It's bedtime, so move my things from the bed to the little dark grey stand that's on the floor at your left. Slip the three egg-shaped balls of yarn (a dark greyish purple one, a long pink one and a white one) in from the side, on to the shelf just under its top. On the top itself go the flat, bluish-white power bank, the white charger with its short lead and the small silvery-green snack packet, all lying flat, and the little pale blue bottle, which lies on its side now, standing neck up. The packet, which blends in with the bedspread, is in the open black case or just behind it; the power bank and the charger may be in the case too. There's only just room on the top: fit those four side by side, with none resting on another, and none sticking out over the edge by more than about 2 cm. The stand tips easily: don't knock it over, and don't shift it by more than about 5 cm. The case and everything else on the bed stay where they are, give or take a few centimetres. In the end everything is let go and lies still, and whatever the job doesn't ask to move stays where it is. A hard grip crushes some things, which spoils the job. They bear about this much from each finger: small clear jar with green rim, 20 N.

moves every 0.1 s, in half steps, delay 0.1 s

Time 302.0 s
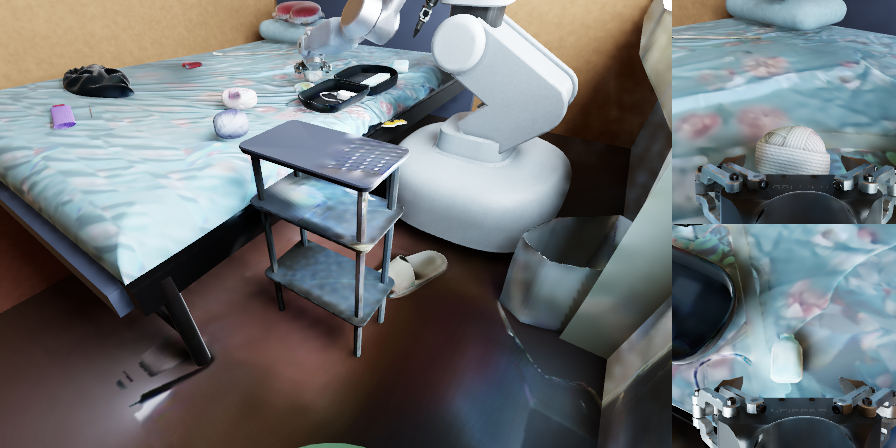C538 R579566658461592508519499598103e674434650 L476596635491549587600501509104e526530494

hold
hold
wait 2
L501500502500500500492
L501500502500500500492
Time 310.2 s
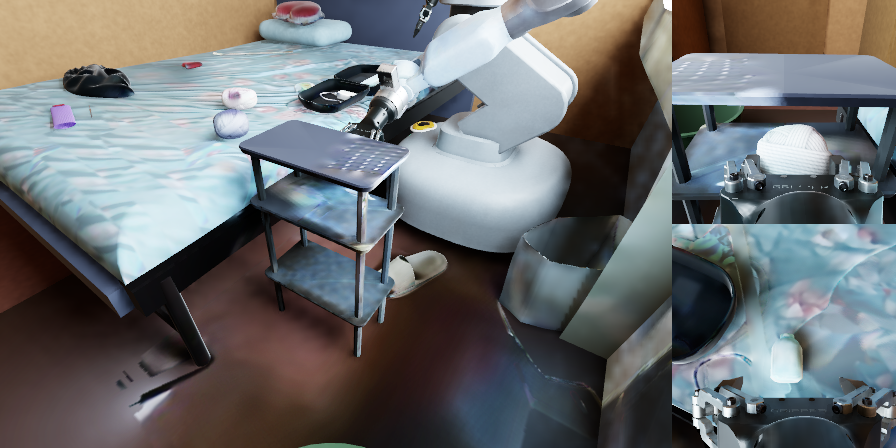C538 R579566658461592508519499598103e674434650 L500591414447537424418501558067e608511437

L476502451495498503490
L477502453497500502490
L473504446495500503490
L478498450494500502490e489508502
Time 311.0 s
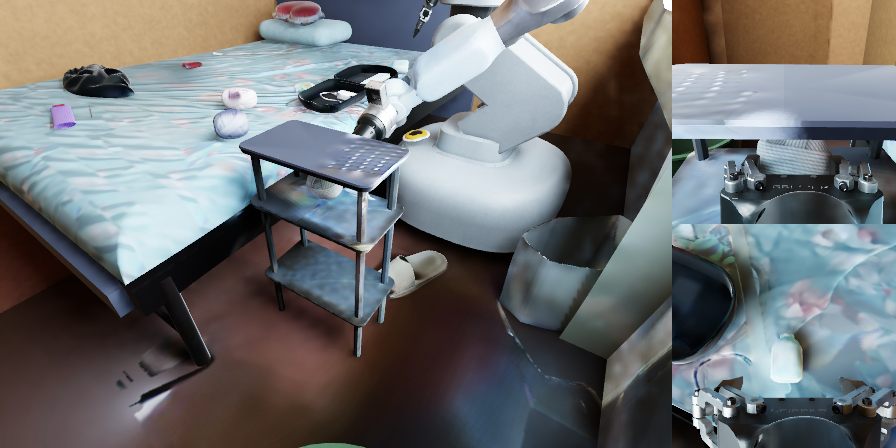C538 R579566658461592508519499598103e674434650 L491592397446531422418502557067e603513435

L490500478
L494504485e502508511
L493504486e502512513
L494506485
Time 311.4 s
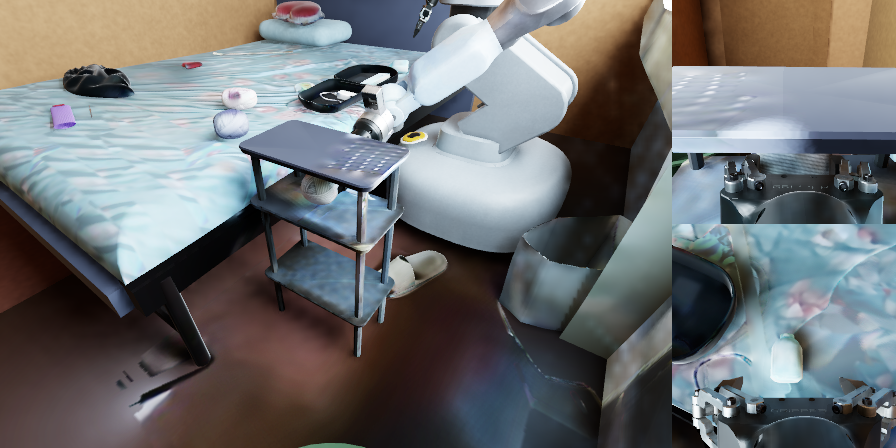C538 R579566658461592508519499598103e674434650 L489592393445529422418501558067e601514435

L494506487
L495506489498500501490
L492504488
L493504486
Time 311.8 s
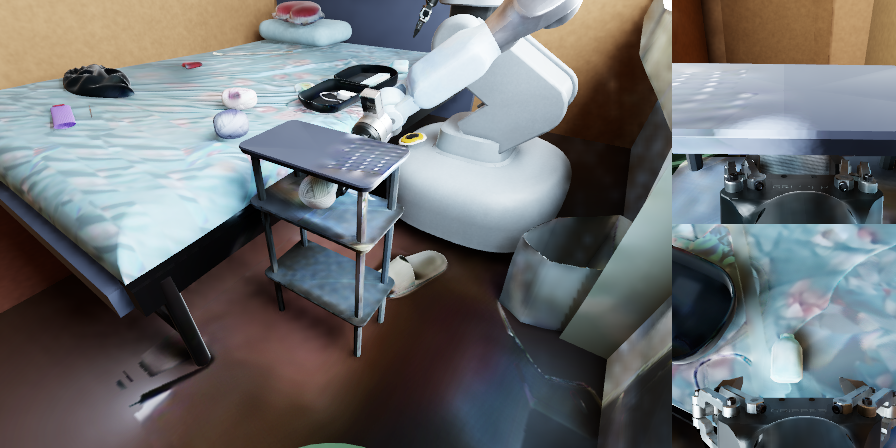C538 R579566658461592508519499598103e674434650 L488593391445529421418501557067e601515436

L493502490
L497500495e502508511
Le505506511
hold
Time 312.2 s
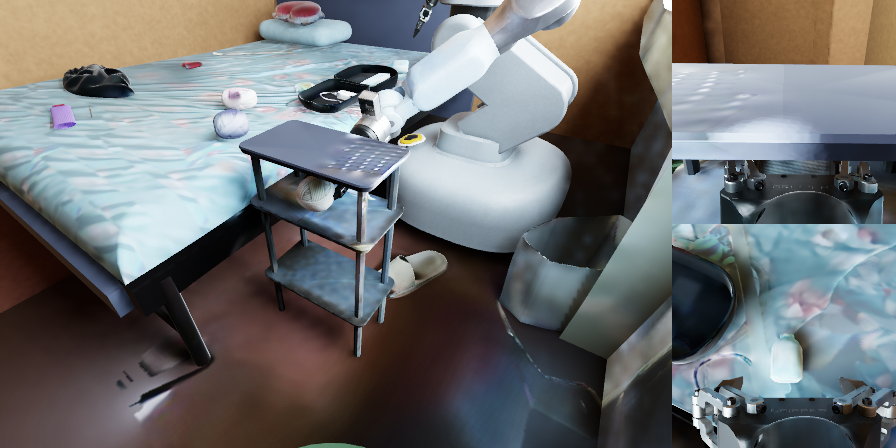C538 R579566658461592508519499598103e674434650 L487593389445528421418501558067e600516437

hold
hold
L500500500500500500518
L500500500500500500518
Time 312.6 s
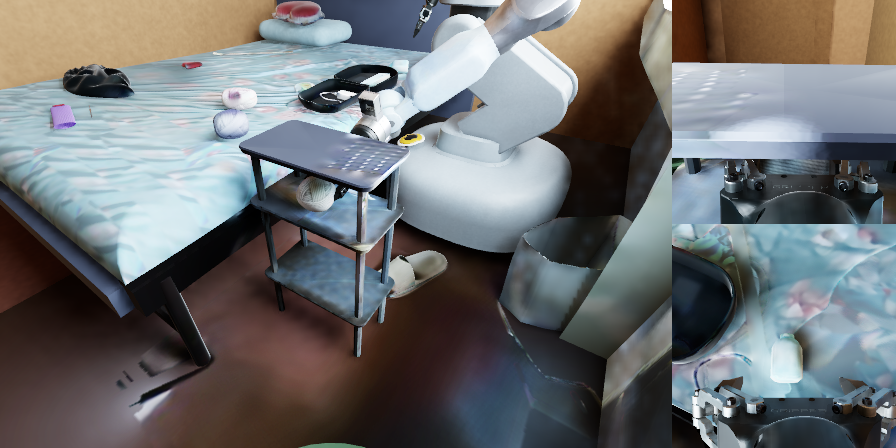C538 R579566658461592508519499598103e674434650 L487594389445528421418501557068e601516437

L500500500500500500514
L500500500500500500505
hold
hold
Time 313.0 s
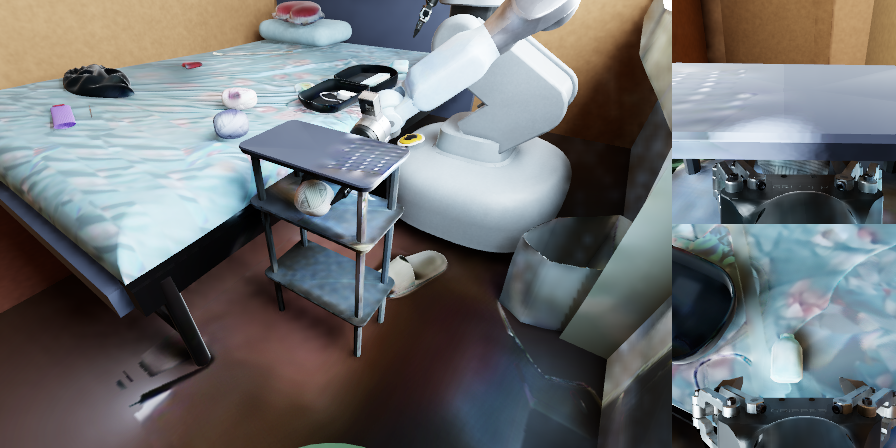C538 R579566658461592508519499598103e674434650 L487593389445528421418501557083e601516438

hold
L511500516
L523498533503500498500
L535500551507500495500
L541496559507502495500
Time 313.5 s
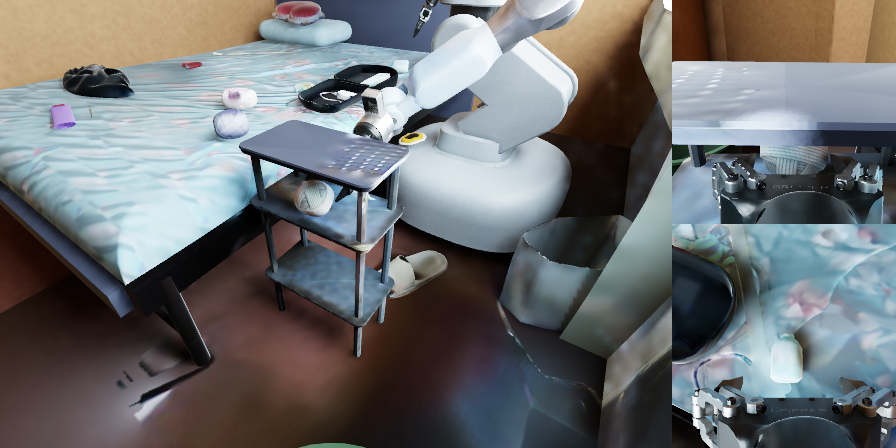C538 R579566658461592508519499598103e674434650 L490593393446530421418502557083e603516438

L526498541505502497500
L526498541505500497500e513484491
L535494551507500495500e514480488
L525498543505502497500
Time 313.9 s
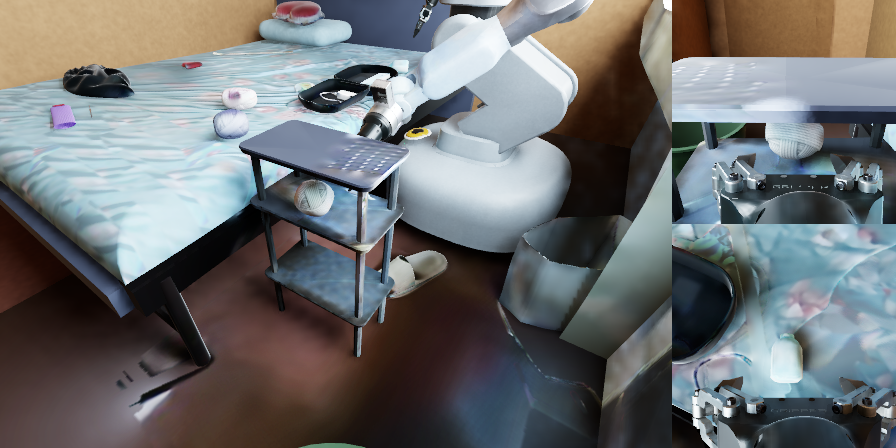C538 R579566658461592508519499598103e674434650 L497593402447534422418502557083e608513439

L526496541505500497500
L535496551507500495500
L527498542506502498500e508484490
L526494541507500495500e505480482
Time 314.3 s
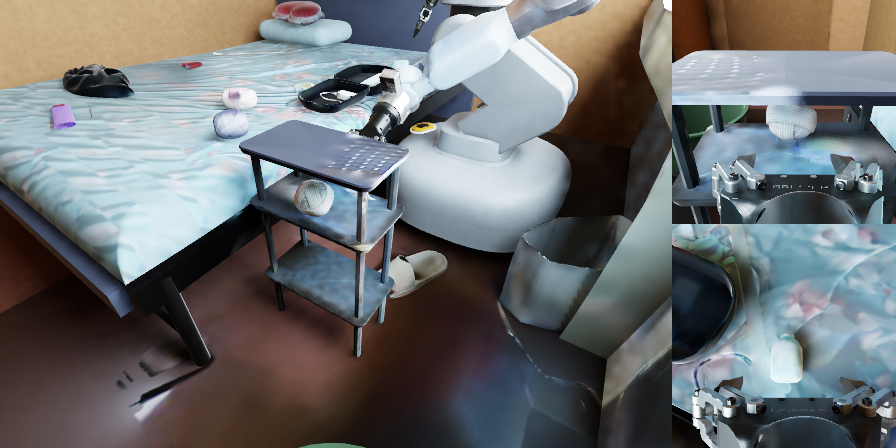C538 R579566658461592508519499598103e674434650 L503592411447538424418502557083e612511439

L531486552510500493500
L521490544509502496500
L517480542512502492520
L518468551514504488520
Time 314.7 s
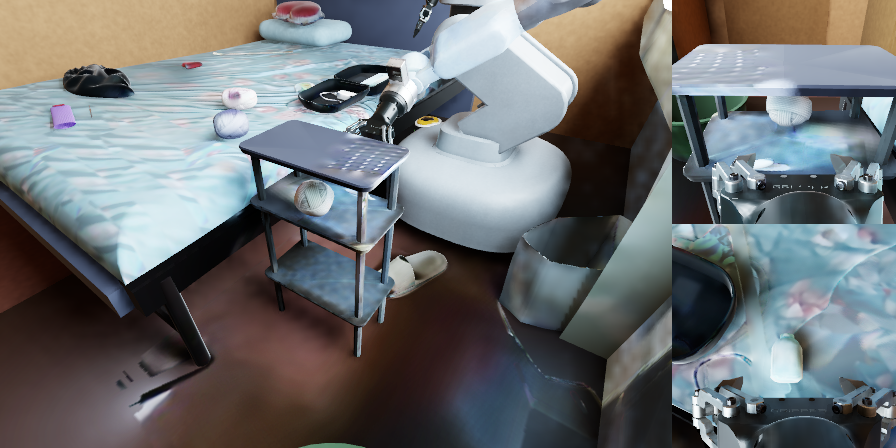C538 R579566658461592508519499598103e674434650 L507591418449545426418502558086e614507437

L495434564520510486515
L477416562523516484505e486440441
L455396558523518487500e478440440
L455396558520520486500
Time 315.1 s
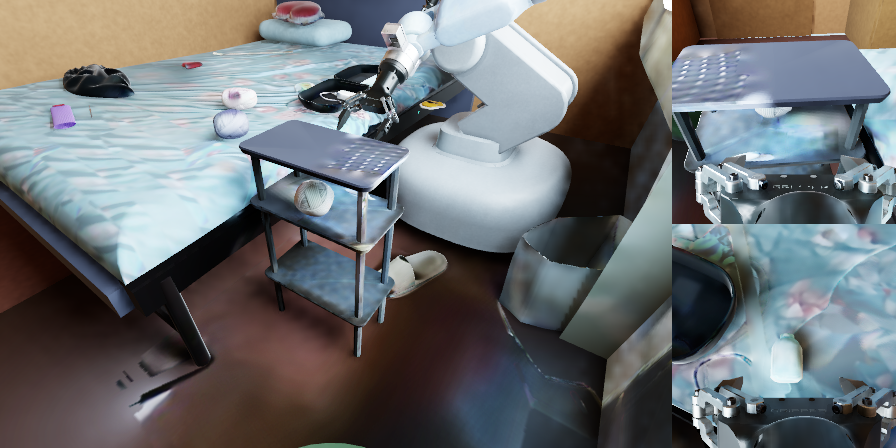C538 R579566658461592508519499598103e674434650 L507580430451560438423503564103e614499430

L461414546516516491500
L471434532511510495500
L487466513505504497500e501500502
L493484505e507504507
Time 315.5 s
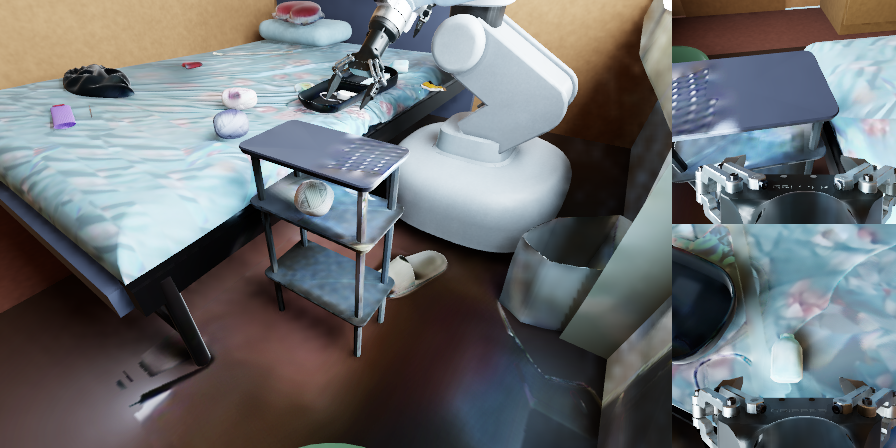C538 R579566658461592508519499598103e674434650 L500566438450570449430502571103e610492424

hold
hold
hold
L490506510501502502500e492506498
L468522531503508501500e469526497
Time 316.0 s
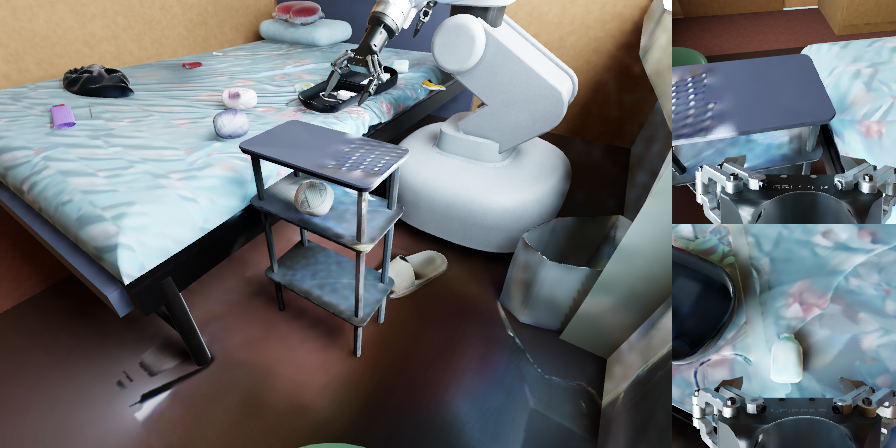C538 R579566658461592508519499598103e674434650 L500565439450570449430501571103e610494424

L439542559506516501500e437548497
L410554584505522504500e408566497
L386556600503526505500e383572503
L371546608500530507500e363570509
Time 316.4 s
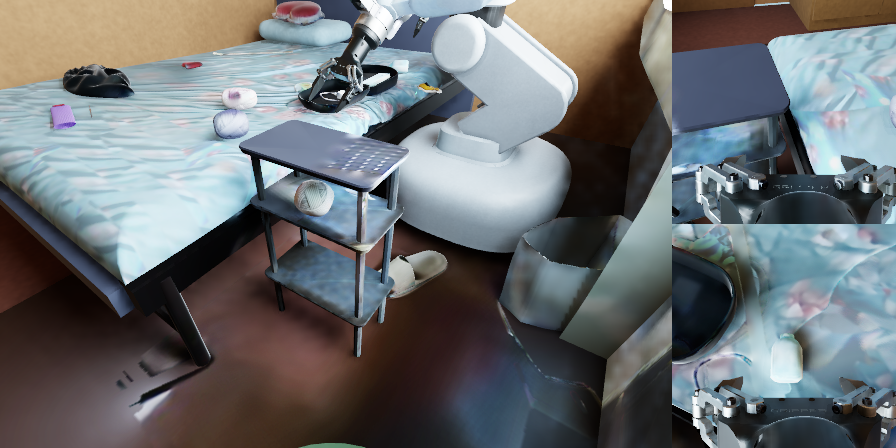C538 R579566658461592508519499598103e674434650 L486572452443570458439498579103e597502424

L358528605495530511500e354558513
L356512591489528512500e354542517
L361496573487524513500e363526519
L378486552486520512500e386510518
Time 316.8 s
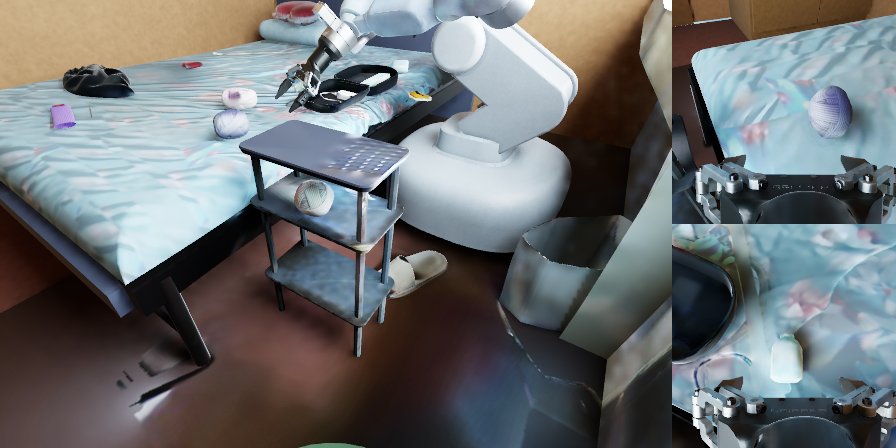C538 R579566658461592508519499598103e674434650 L458576472430564468456497590103e570513426

L403482532488514511500e413500514
L441486516493508507500e445498508
L476496504e476498504
L496502501
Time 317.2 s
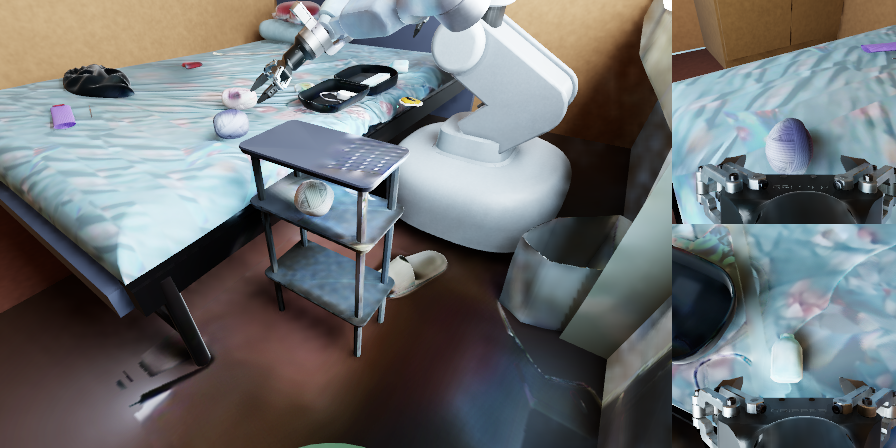C538 R579566658461592508519499598103e674434650 L441573478423557471464500593103e555513428

hold
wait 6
L488514493497498499500
L478530489
L467544484499496498500
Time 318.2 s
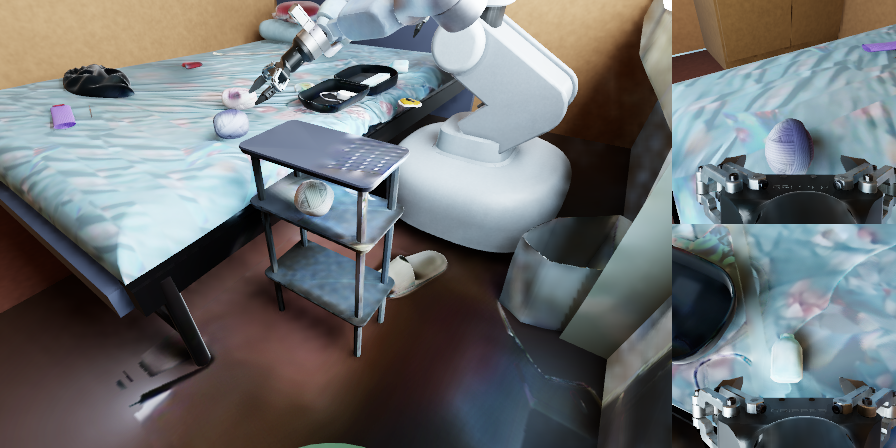C538 R579566658461592508519499598103e674434650 L440575478423557470464502593103e553514429

L465550480
L474534486
L477528487e497516517
L474526491e495516518
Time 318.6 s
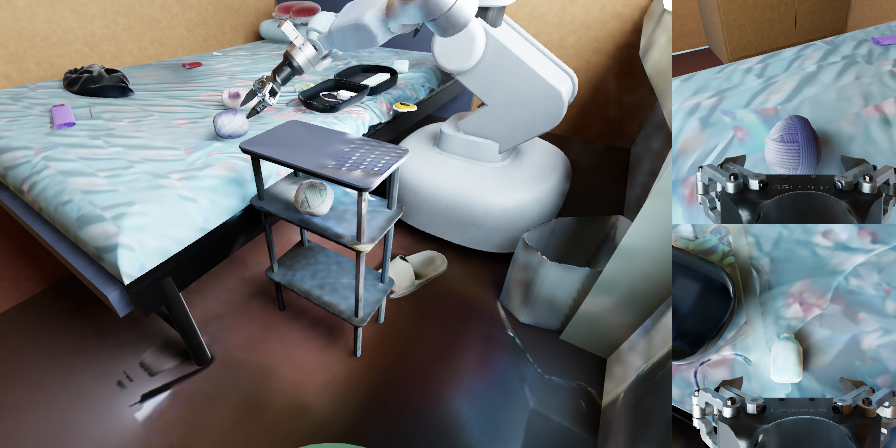C538 R579566658461592508519499598103e674434650 L434582475424557468463502593103e551516432

L475524485
L477518487
L485512493
L491512497
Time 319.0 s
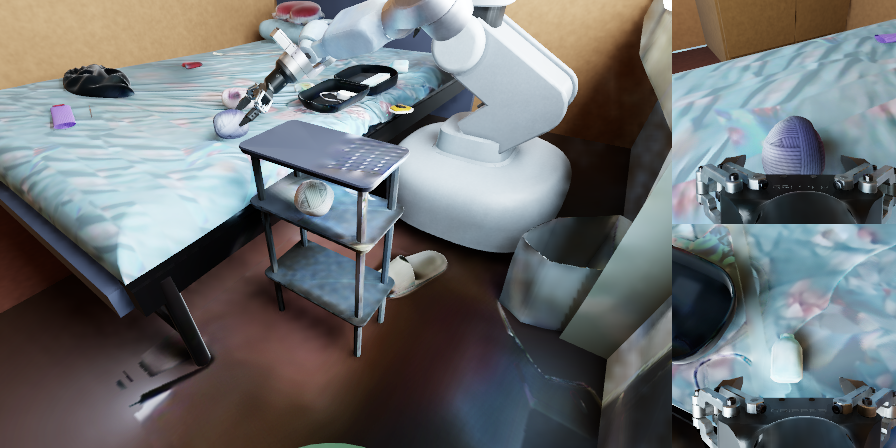C538 R579566658461592508519499598103e674434650 L429586472424557468463502593103e550518435

L492512498
L492512496
L492510496
L492510498
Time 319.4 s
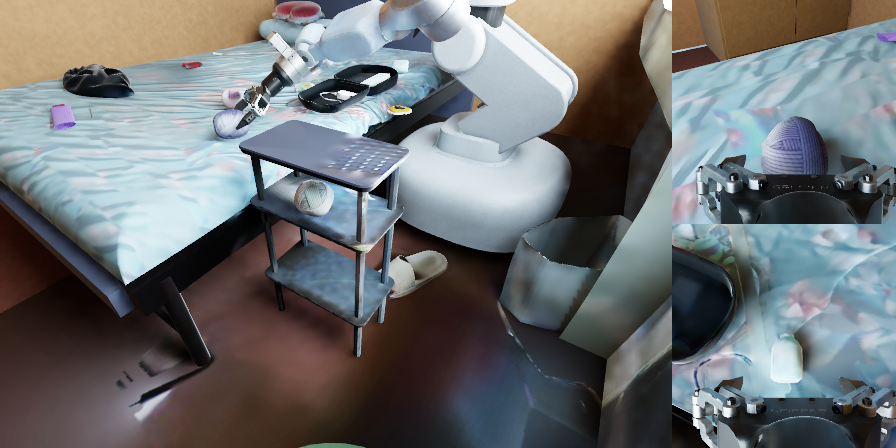C538 R579566658461592508519499598103e674434650 L427588472424557468463502593103e549519435

L492510498
L493508497
L497506499
hold
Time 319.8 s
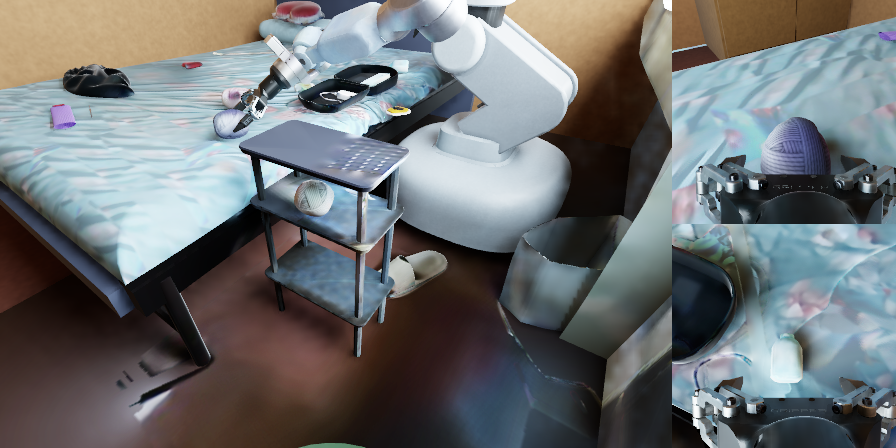C538 R579566658461592508519499598103e674434650 L425589471424557468463502593103e548519436

hold
L501502502
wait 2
L501502502500498500492
L501502502500498500492
L500500500500500500484
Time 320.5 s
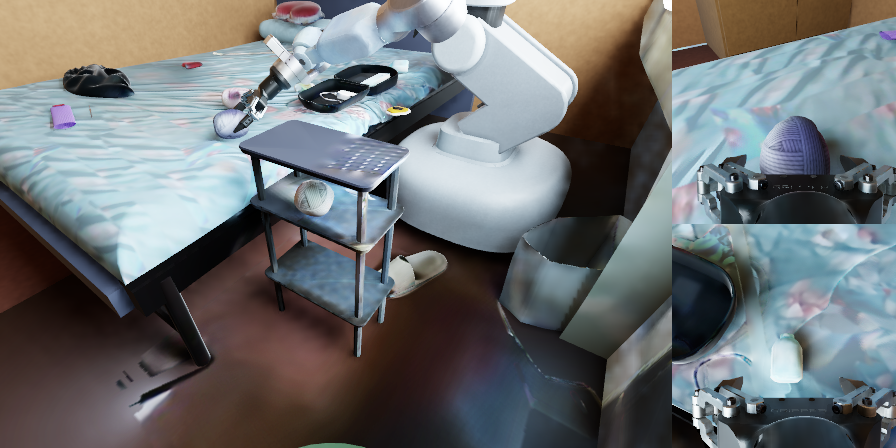C538 R579566658461592508519499598103e674434650 L425590471424557468462502593099e548519436

L499498498498500501484
L499498498498500501484
L500500500500500500484
L500500500500500500484
